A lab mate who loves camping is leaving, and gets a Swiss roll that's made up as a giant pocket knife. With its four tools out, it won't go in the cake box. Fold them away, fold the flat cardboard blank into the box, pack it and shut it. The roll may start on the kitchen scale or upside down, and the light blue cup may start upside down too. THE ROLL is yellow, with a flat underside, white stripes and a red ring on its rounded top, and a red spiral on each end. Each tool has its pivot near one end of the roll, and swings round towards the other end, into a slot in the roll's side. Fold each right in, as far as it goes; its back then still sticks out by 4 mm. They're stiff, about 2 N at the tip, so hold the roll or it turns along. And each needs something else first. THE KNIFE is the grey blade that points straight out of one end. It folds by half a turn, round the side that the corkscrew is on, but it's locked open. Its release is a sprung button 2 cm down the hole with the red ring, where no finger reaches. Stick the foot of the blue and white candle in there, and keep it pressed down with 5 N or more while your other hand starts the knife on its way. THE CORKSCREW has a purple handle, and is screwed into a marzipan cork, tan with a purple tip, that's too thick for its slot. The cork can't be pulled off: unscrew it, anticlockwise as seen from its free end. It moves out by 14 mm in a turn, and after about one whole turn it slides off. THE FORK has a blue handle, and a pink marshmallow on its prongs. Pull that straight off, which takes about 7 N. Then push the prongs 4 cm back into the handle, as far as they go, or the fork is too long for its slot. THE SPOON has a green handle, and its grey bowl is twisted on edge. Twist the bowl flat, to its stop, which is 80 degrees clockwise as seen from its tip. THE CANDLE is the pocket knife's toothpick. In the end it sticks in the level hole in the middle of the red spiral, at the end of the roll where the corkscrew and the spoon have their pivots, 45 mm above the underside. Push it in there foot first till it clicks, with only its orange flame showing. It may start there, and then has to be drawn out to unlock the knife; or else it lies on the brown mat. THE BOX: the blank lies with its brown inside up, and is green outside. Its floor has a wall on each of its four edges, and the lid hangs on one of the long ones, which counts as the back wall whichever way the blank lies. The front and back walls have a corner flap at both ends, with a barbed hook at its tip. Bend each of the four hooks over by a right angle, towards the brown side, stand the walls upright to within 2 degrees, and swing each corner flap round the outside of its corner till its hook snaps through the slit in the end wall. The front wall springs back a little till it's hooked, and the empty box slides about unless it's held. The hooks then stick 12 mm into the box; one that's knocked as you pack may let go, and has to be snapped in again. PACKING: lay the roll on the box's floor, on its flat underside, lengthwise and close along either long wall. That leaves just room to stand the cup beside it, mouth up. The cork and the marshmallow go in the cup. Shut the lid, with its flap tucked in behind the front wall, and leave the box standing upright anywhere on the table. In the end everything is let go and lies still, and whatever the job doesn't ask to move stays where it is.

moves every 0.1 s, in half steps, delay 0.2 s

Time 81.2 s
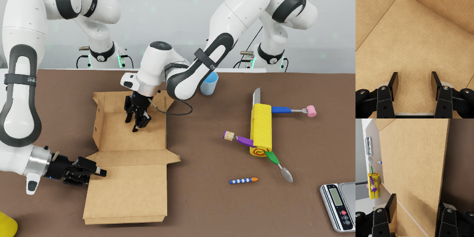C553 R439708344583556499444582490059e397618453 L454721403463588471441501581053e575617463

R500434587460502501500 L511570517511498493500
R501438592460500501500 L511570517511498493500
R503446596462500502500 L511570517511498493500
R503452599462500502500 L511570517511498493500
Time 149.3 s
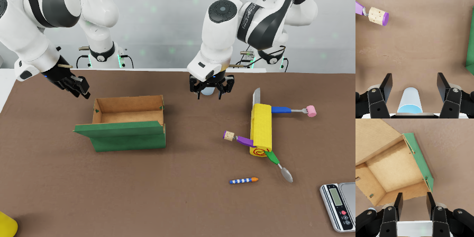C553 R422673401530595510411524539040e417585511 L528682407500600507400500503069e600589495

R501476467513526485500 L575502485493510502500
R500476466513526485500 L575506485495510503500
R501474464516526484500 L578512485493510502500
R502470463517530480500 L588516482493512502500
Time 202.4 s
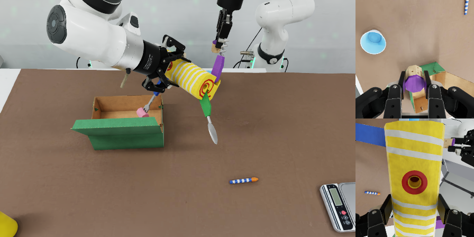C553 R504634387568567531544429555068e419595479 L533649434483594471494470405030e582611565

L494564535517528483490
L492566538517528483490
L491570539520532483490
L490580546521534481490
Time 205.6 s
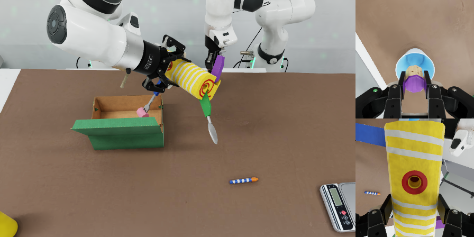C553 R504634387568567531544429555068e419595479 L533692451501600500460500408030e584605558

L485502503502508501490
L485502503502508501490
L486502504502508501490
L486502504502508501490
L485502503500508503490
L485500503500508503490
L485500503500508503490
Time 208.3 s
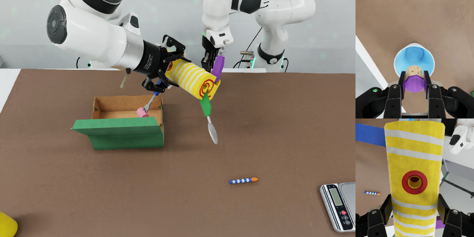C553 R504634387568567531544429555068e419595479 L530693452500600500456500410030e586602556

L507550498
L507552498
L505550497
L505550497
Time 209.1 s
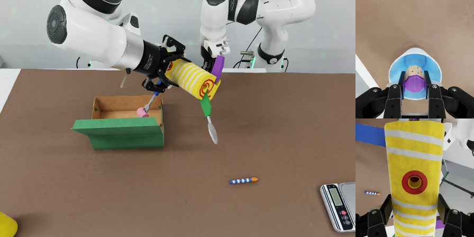C553 R504634387568567531544429555068e419595479 L531704452502600500454501411030e585600552

L498506496499496504506
L498506496499496504500
L500506497500496503500
L500506497
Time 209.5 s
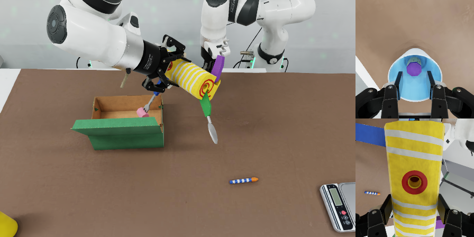C553 R504634387568567531544429555068e419595479 L531704452501600500455501411037e585600552

L500506497
L500506497
L500506497
L500506497
L503506497
L503504497
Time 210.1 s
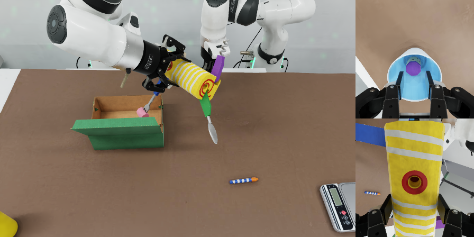C553 R504634387568567531544429555068e419595479 L531704452501600500455501411036e585600552

L503502497
hold
L503498500499500502495
L503498500499500502495
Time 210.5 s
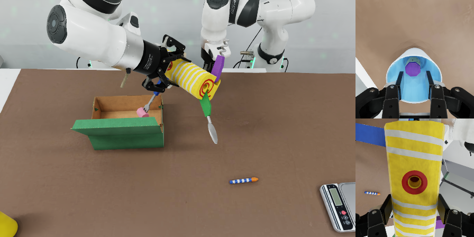C553 R504634387568567531544429555068e419595479 L531705452500600501456501410036e584600551

L503498500497500500495
L504498498
L504498498
L504498498
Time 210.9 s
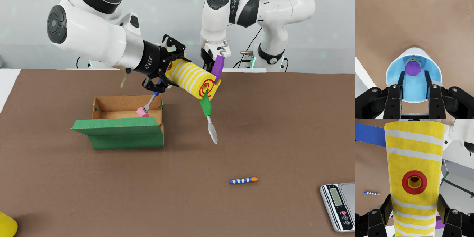C553 R504634387568567531544429555068e419595479 L530705452500600501456501410031e584600551

L504498498
L504498498
L504498498
L504498498
L504498501
L504498501
L504482501
L503464500
L503448500
L502436504
L502416510
L504402511
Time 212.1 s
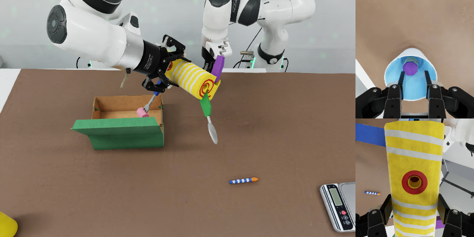C553 R504634387568567531544429555068e419595479 L531703450499600500457499410031e584601553

L507388511
L511382509501502493500
L516380474502490501500
L523382438504478511500
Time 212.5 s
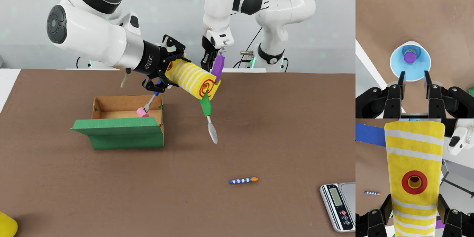C553 R504634387568567531544429555068e419595479 L529690451497600500456499410031e586602556

L530384408505468519500
L535388391509462523500
L529390388514460527500
L517392386517460530500
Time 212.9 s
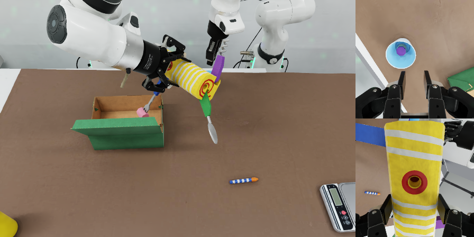C553 R504634387568567531544429555068e419595479 L531673442489599497463493407031e586602555

L509394387520462532500
L507392386520462535500
L508392384523462535500
L510392383524462536500
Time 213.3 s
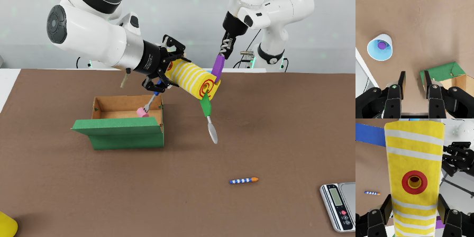C553 R504634387568567531544429555068e419595479 L535657426475597494481489402031e585597545

L513390383527464536500
L512390380529466537500
L515390379530468539500
L518390376532468540500
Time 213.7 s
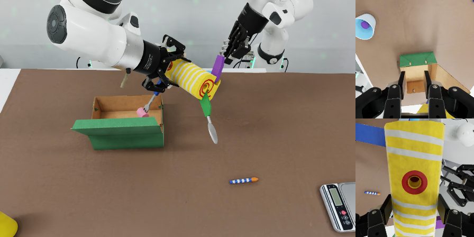C553 R504634387568567531544429555068e419595479 L537641409460591493500492400031e589592531

L519390375532468540500
L522390372532468540500
L514400378532470540500
L505410382530470539500
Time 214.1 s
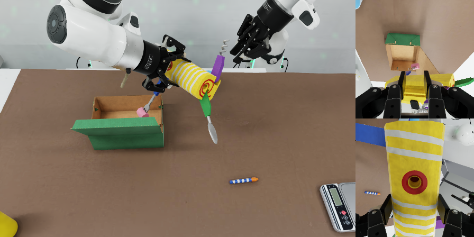C553 R504634387568567531544429555068e419595479 L538625393446584493516501401031e596588515

L490454419527480528500
L480488449520486520500
L476514472515492510500
L484518481512492505500
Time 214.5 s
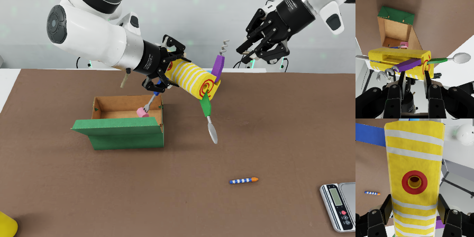C553 R504634387568567531544429555068e419595479 L538613380434575493525513404031e604588501

L489520485510492503500
L494522485510490503500
L496526483510490503500
L497528485509490502500
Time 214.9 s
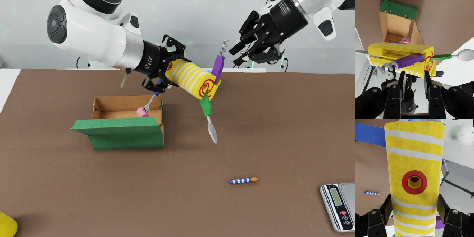C553 R504634387568567531544429555068e419595479 L533614380432573495524516404031e605588498

L496528486509490502500
L496528486509490502500
L497526487509490502500
L503522487509490502500
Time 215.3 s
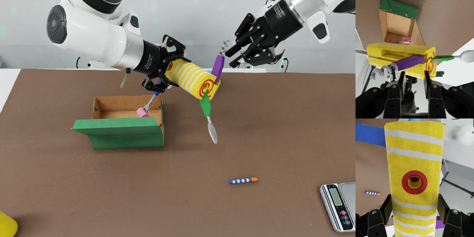C553 R504634387568567531544429555068e419595479 L531615380432573495524516404031e605588498

L509518486509490502500
L513514485507490501500
L513512485507490501500
L513512485507490501500
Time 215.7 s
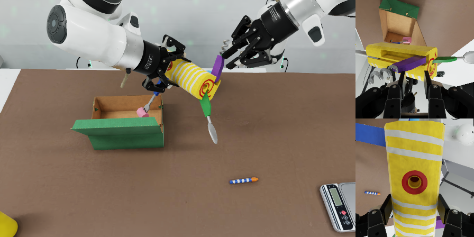C553 R504634387568567531544429555068e419595479 L529617380431573495524517404031e605588498

L514512486507492501500
L514512486507492501500
L514512486507492501500
L514512486507492501500
L514512486507492501500
L513512488507492501500
L510510488506494500500
L504506493
L500504494
L500502494
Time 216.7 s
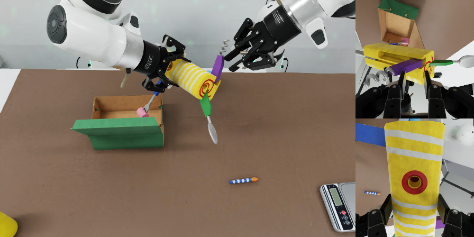C553 R504634387568567531544429555068e419595479 L531618379432573495527519406031e605588498

L500502494
L500502494
L500502494
L500502494
L500502494
L500502494
L500502494
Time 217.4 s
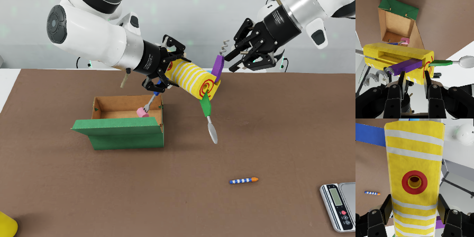C553 R504634387568567531544429555068e419595479 L531618379431573494528519406031e605588498

L501500496
L503498497
L504498498
L504496498
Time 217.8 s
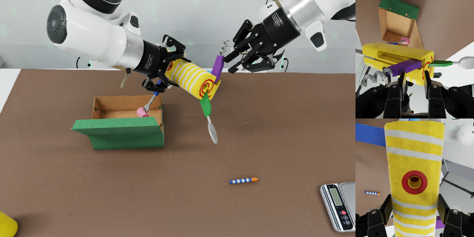C553 R504634387568567531544429555068e419595479 L531619378431572495528520406031e605588497

L503496500
hold
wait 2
R504490511 L508488509500500500489
R509480521 L512478520500500500489
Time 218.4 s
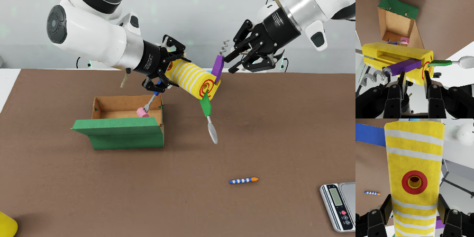C553 R504634387568567531544429555068e419595479 L531619378431572495528520406031e605588497

R514472530 L515470531501500498480
R516466537 L519462542501500498490
R516464540 L520458551501500498480
R518464541 L519456555500500500489
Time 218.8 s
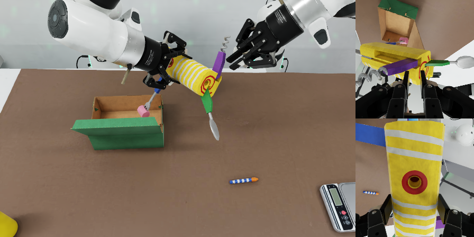C553 R505631389568567531544430556068e419594480 L532617379431573495528520406015e605588498

R514474530 L513466547502498501490
R510484519 L506478536
R506494508 L491496539
R506498502 L477508546503500505500
